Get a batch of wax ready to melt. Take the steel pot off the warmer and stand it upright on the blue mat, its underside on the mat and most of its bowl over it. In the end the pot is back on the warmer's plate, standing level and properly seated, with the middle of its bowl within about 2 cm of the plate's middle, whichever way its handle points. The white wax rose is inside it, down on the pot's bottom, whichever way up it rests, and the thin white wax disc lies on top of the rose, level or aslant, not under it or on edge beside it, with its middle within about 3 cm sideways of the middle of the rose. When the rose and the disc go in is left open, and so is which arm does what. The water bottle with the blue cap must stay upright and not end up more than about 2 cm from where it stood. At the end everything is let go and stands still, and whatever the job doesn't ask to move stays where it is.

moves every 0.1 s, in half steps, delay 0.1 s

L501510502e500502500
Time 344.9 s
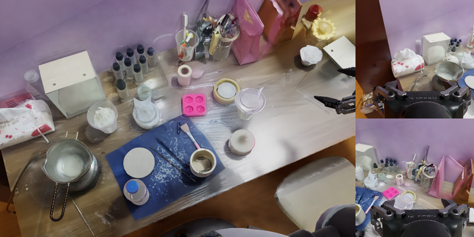C568 R591672344441558556570501572102e646638214 L383672256500557582600499500102e441641126

L510534511e502508500
L523564524496500499500e503516503
L543586537e503522505
L561596547498502501500e507526506
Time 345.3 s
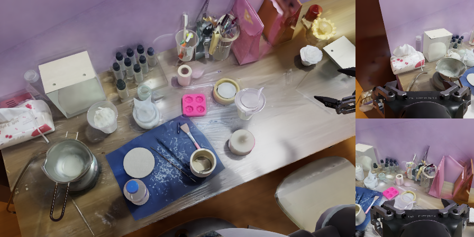C568 R591672344441558556570501572102e646638214 L386683260499558581600500501102e441644127

L580596554e509530506
L594584562504504499500e508532508
L604568564507506498500e506530510
L601550559509506498500e504528509
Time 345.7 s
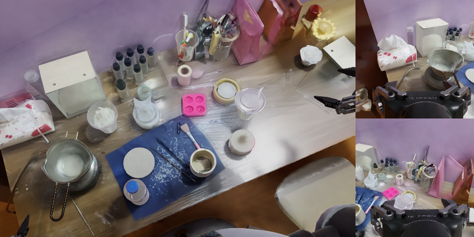C568 R591672344441558556570501572102e646638214 L400700270499558582600501501102e442649128

L592530553509506498500e504524507
L573516540507504498500e504520507
L547504526506502499500e503512505
L522498511e504504501
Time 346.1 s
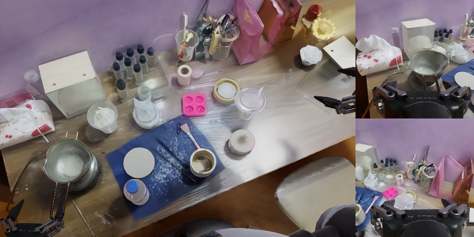C568 R591672344441558556570501572102e646638214 L416706279502553585600500498102e443654130

L507498504
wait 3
R501500506e503498505
R502504525499504504500e510494519
R506508551498508508500e519488540
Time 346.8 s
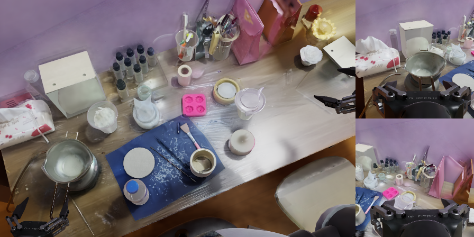C568 R591672345441557557570502571102e647637215 L417706280502553585600500498102e443654130

R510520572496512509500e527480560
R515530594493518511500e531476577
R520546607489522510500e531472594
R526564615484526506500e528470607
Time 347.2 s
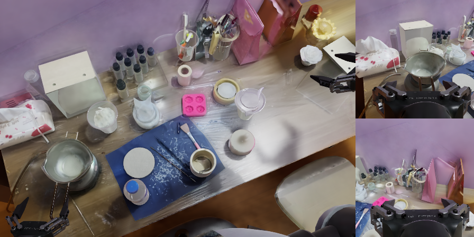C568 R593676362443554562577509563102e651634228 L417706280502553585600500498102e443654130

R531584619481530504500e521468618
R538600616480534499500e513468625
R547616606477536492500e502470628
R551624595474536488500e492474628
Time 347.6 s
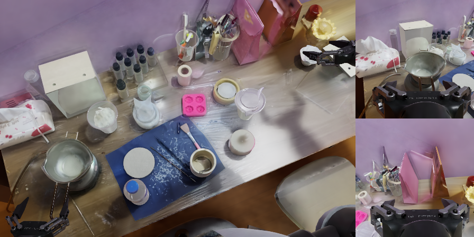C568 R600692386457561566589518541102e655628251 L417706280502553585600500498102e443654130

R555624579475534484500e482478625
R561616564476532480500e477480616
R561604547478530478500e471486604
R555588536482526479500e468490589
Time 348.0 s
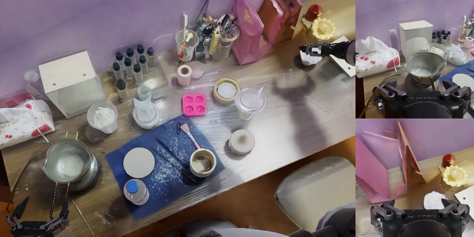C568 R611715401481576562598512515102e652623274 L417706280502553585600500498102e443654130

R546570523484522480500e470494573
R538550515490516483500e477494554
R520524513494508490500e484496533
R511508507e493498513
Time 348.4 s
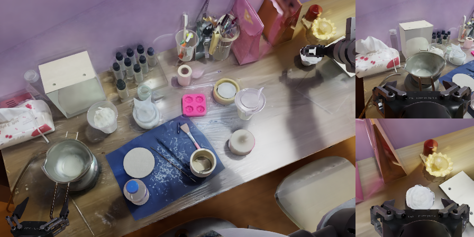C568 R620728405499583556600501500102e647622288 L417706280502553585600500498102e443654130

R503502503
hold
hold
hold
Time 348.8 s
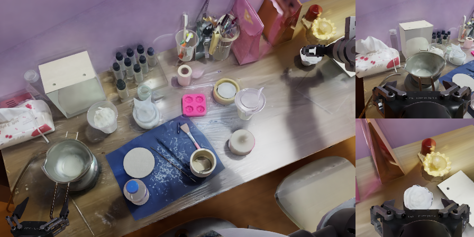C568 R620729405500583555600500499102e646622289 L417706280502553585600500498102e443654130

R502508507 L500502500500498500460
R504520511 L501506502500498500460
R503528513 L503508503500498500460
R504530509 L501508502500498500460e490490500
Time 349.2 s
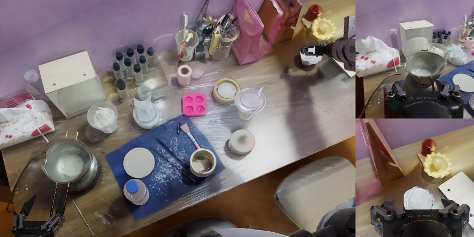C568 R620730407500583556600501499102e645622291 L417707280501553585600500499068e443654130

R504530509 L501506502500498500460e488486499
R504530507 L504510499498498500470
R503528505 L504518509498498500485
R503524503e484490523 L505524515500498500495
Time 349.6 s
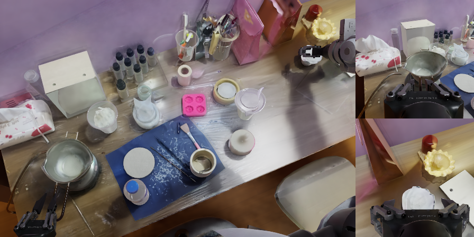C568 R621736409500583556600500499102e642622296 L418708281499553585600500501023e442654130

R501520502e487488521 L500522516
R503510505 L498518510e473498508
R501502504 L496514509e470494507
L498516508
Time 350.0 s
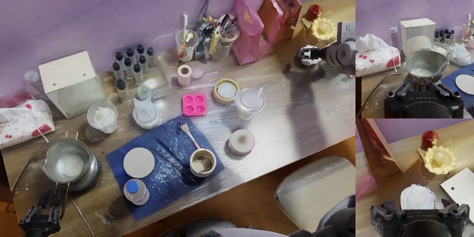C568 R621739409500583555600500499102e640621299 L418711284499552585600501501021e438655132

L499514506
L496510507
L497510505
L497510505
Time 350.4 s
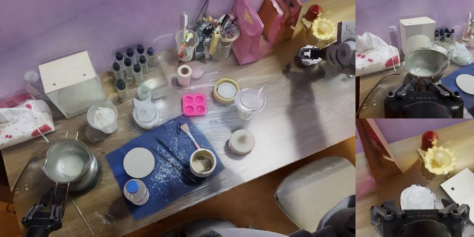C568 R621739410500583555600500499102e640621299 L418713286499552585600500501021e435656133

L499510506e480496507
L497508503e478492505
Re497492505 L498506500
Re497492505 L499506498
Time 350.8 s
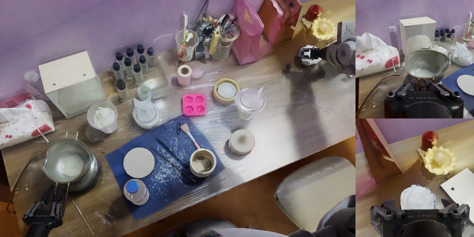C568 R621739409500583555600500499102e640621299 L418714287499552585600501501021e433656134

L499506498
L499504498
L499504498
hold
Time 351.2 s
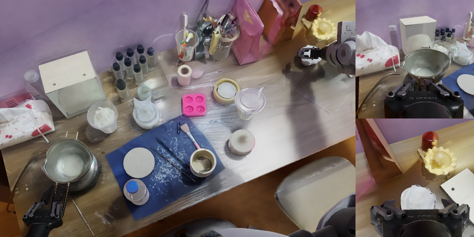C568 R621739410500583555600500499102e640620300 L418714287499552585600500501021e433655134

hold
hold
hold
hold
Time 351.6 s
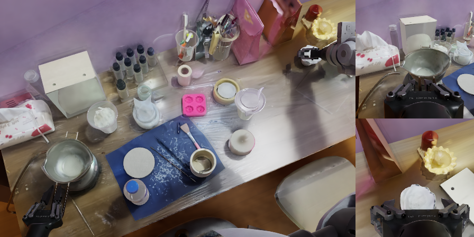C568 R621739409500583555600500499102e639620300 L418714287499553585600500501021e433655134

hold
R500500500500500500460
R500500500500500500460
R500500500500500500460
R498500500500500500460
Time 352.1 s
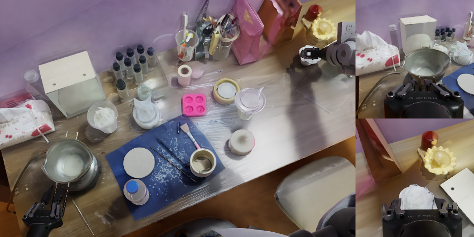C568 R621739410500583555600500499071e639620300 L418714287499553585600500501021e433655134

R498500500500500500460
R498500500500500500460
R500500500500500500460
R492476492
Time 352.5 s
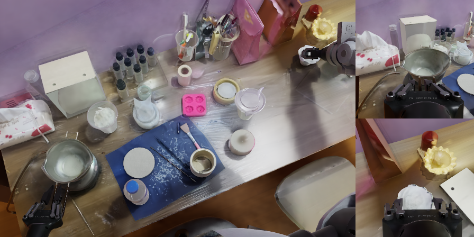C568 R621739410500583555600500499067e640620299 L418714287499553585600500501021e433655134

R484450482
R457430463
R436424448
R420422440
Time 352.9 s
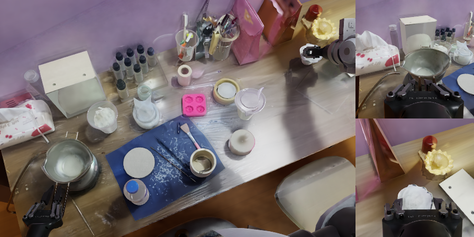C568 R617730404502584555600498498067e644620292 L418714287499553585600500501021e433655134

R420420440
R422420440
R422422440
R422420440
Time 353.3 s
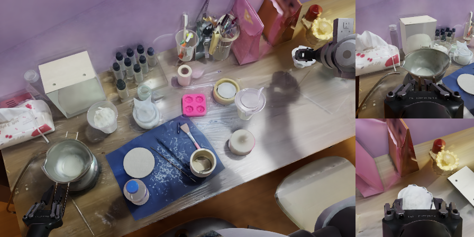C568 R604715392502584555600499498067e650623280 L418714287499553585600500501021e433655134

R424420441
R439436453
R451450464
R476474480
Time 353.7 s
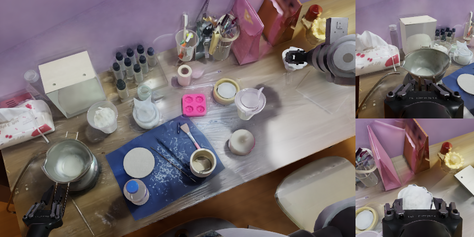C568 R591702381501584555600500499067e652626275 L418714287499553585600500501021e433655134

R489488495
hold
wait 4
R498498501e500498502
R486492509500496498490e496492516
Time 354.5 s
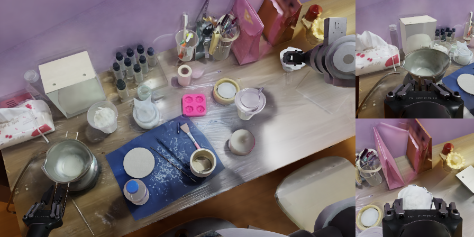C568 R589699380500583555600500499067e651626275 L418714287499553585600500501021e433655134

R466486521501488494490e489482536
R443482532504484493490e480472557
R423478537504480493490e472466574
R400476538504474491490e461460587
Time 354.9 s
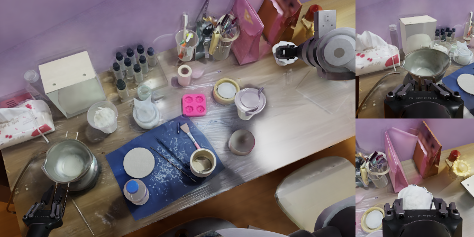C568 R580696384499582557600497507067e648622283 L418714287499553585600500501021e433655134

R378472539505470489490e446456598
R352476533504466491490e432456605
R328480523504462493490e416460610
R311486506504460493490e400464610
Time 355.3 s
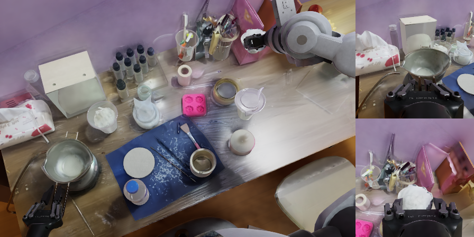C568 R554690391491581558595490529067e637614302 L418714287499553585600500501021e433655134

R291492487502458492490e384468608
R275500463501456494490e368476604
R266506438499454498490e357484591
R266514411496454499490e350492579
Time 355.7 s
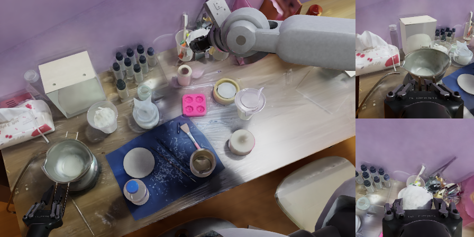C568 R512689387477580555582486555067e614608322 L418714287499553585600500501021e433655134

R269516389496456499490e343500565
R277520365494456501490e340506550
R290522345493456502490e344512535
R311520336491458504490e351518520
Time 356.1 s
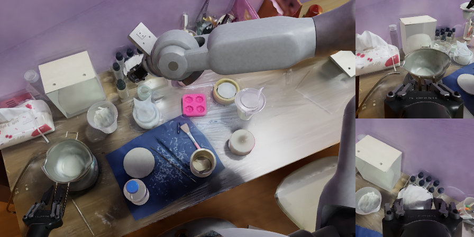C568 R467691364462582543561488578067e583608334 L418714287499553585600500501021e433655134

R332520326491462504490e360520508
R357516330491466504490e371522496
R381512336489470504490e385522489
R403508354491474504490e405520486
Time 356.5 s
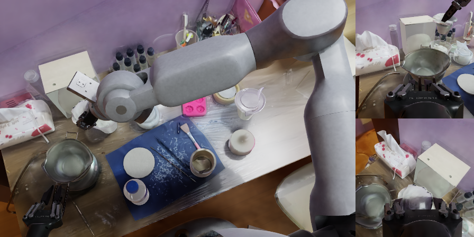C568 R435695330451583526539494592067e557611336 L418714287499553585600500501021e433655134

R426506378493478502490e422516483
R450506408494484501490e444514487
R472502446496492501490e467510492
R487502478e486506497
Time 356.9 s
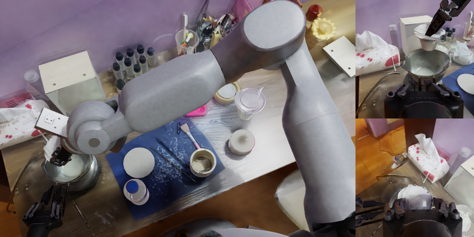C568 R422695308447583515526499597067e543614333 L418714287499553585600500501021e433655134

R496502493
R497502497
R499502498
R499502498
R499502498
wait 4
R499530496
R499560494
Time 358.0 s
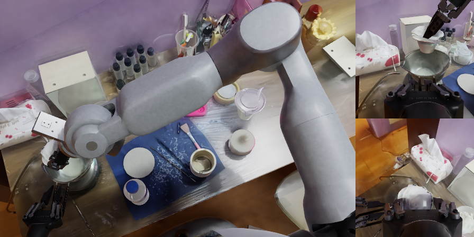C568 R420696307446583515526500597067e541614333 L418714287499553585600500501021e433655134

R506554491e485494494
R505546497e485482494
R501540506
R505548505
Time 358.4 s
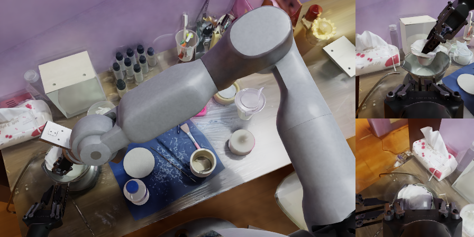C568 R420706305446583514526500597067e539616332 L418714287499553585600500501021e433655134

R502530499
R500522500
R500522500e491498496
R504526501e491498496
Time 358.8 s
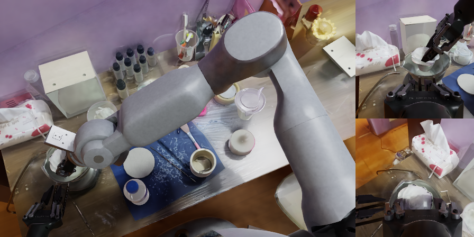C568 R420712305446583514526500597067e537618332 L418714287499553585600500501021e433655134

R504520501
R501514504
R502514500
R502514500
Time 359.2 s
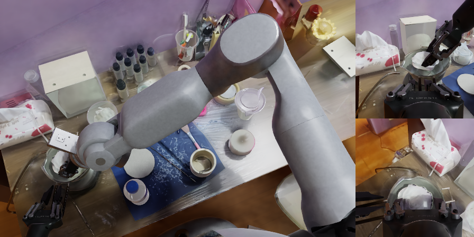C568 R420715306446583514526500597067e536619331 L418714287499553585600500501021e433655134

R500512500
R500512500
R502512500
R502508500
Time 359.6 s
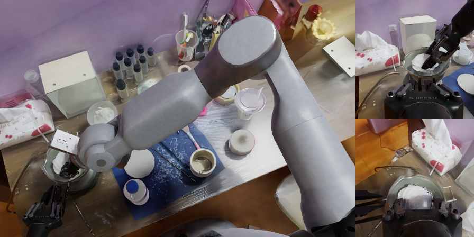C568 R420718306446583514526500597067e536620331 L418714287499553585600500501021e433655134

hold
hold
hold
R500500500500500500514
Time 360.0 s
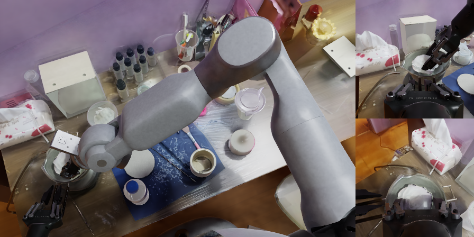C568 R420718306446583514526500597067e536620331 L418714287499553585600500501021e433655134

R500500500500500500511
R500500500500500500509
hold
hold
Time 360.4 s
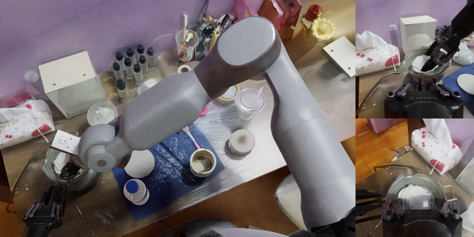C568 R420718306446583514526500597076e536620331 L418714287499553585600500501021e433655134

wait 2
R500476500
R500450500
R507418512500500500526
R519404523502500500526
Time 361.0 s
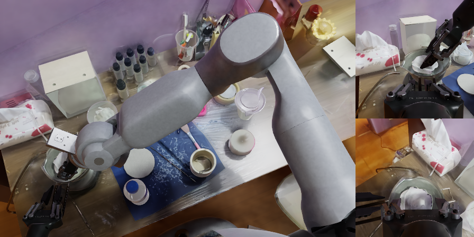C568 R421712305447584514526501597080e537616331 L418714287499553585600500501021e433655134

R533402543501500502519
R544410548501500502505
R549416555
R548416548e569422496
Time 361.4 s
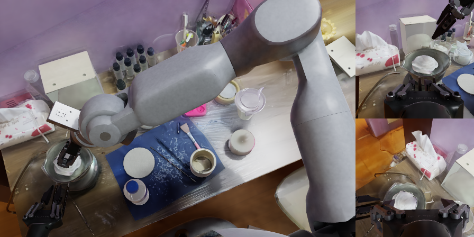C568 R427695313446583514526500597102e548605333 L418714287499553585600500501021e433655134

R548416550e567414487
R550416557
R541436545
R529450532e536438478
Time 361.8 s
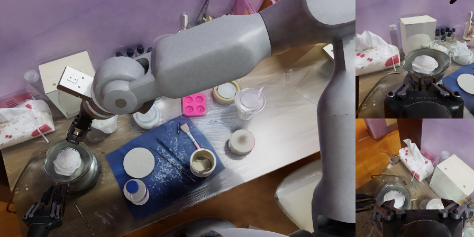C568 R436679323446583515526500597102e561592332 L418714287499553585600500501021e433655134

R516474512e515450479
R508488510
R504502501
hold
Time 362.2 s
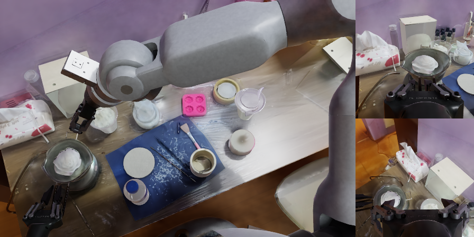C568 R439674326446583515526500597102e565585329 L418714287499553585600500501021e433655134

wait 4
R504508501500498498500e500502502
R507534504501494496500e497510505
R515570508501490494500e492522508
R527606506502486490500e487532513
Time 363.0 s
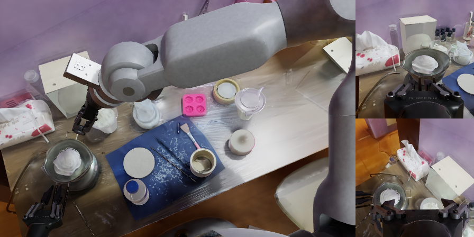C568 R440678326447583514522498597102e564586330 L418714287499553585600500501021e433655134

R539630501503480486500e484540515
R552650488502474484500e482546516
R567660477500470482500e480550516
R582662466499468479500e480552514
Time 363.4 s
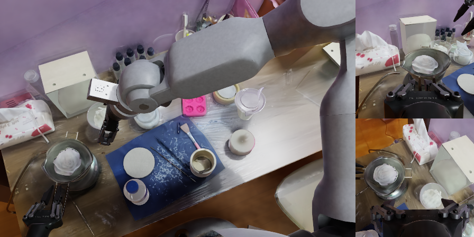C568 R448704326452588507505494600102e562594332 L418714287499553585600500501021e433655134

R592654458497468477500e483552512
R595638455495468478500e483548510
R587614455494472480500e486540507
R572586466495478485500e488530505
